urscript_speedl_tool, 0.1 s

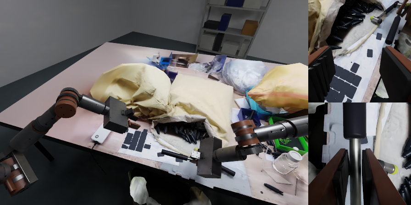R 189 638 323, -37 87 34, 27 -25 93, 12. L -75 507 429, 73 66 15, 21 0 -98, 41. Base. Camera 751, 1 67 74, 100 -1 0

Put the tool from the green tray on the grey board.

speedl(in_tool([-0.099, -0.021, 0.001, -0.02, -0.10, -0.19]), a=5) # right
rq_move(255) # right
speedl(in_tool([0.000, 0.000, 0.000, 0.00, 0.00, 0.00]), a=5) # left
rq_move(112) # left
set_base([0.000, 0.000, 0.00])
